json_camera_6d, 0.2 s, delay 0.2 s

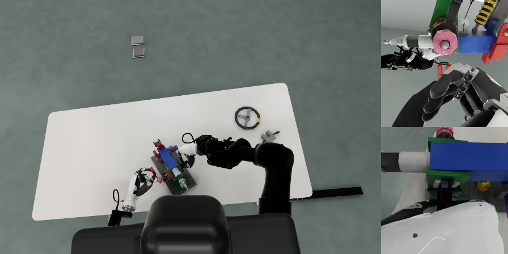R -29 169 1154, -36 79 49, -51 -61 61, 21, tips -36 125 220, -31 162 204, -40 120 159, -60 125 150, -80 130 142. L -153 189 1073, 74 -67 -4, -50 -60 62, 21, tips 36 126 222, 32 164 207, 41 123 159, 61 128 151, 82 135 145. Camera 1224, -2 -41 -91
{"right": {"position": [-0.029, 0.169, 1.154], "rotation": [-0.783, 0.024, -0.622, -0.505, -0.606, 0.614], "gripper": 0.021, "thumb": [-0.036, 0.125, 0.220], "index": [-0.031, 0.162, 0.204], "middle": [-0.040, 0.120, 0.159], "ring": [-0.060, 0.125, 0.150], "little": [-0.080, 0.130, 0.142]}, "left": {"position": [-0.153, 0.189, 1.073], "rotation": [0.439, 0.440, 0.783, -0.505, -0.600, 0.621], "gripper": 0.021, "thumb": [0.036, 0.126, 0.222], "index": [0.032, 0.164, 0.207], "middle": [0.041, 0.123, 0.159], "ring": [0.061, 0.128, 0.151], "little": [0.082, 0.135, 0.145]}}

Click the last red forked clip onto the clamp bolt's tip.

{"right": {"position": [-0.029, 0.169, 1.155], "rotation": [-0.783, 0.024, -0.622, -0.506, -0.606, 0.614], "gripper": 0.000, "thumb": [-0.036, 0.125, 0.220], "index": [-0.031, 0.162, 0.204], "middle": [-0.040, 0.120, 0.159], "ring": [-0.060, 0.125, 0.150], "little": [-0.080, 0.130, 0.142]}, "left": {"position": [-0.156, 0.195, 1.078], "rotation": [0.445, 0.442, 0.779, -0.498, -0.601, 0.625], "gripper": 0.000, "thumb": [0.036, 0.125, 0.222], "index": [0.032, 0.164, 0.207], "middle": [0.041, 0.123, 0.159], "ring": [0.061, 0.128, 0.151], "little": [0.082, 0.135, 0.145]}}
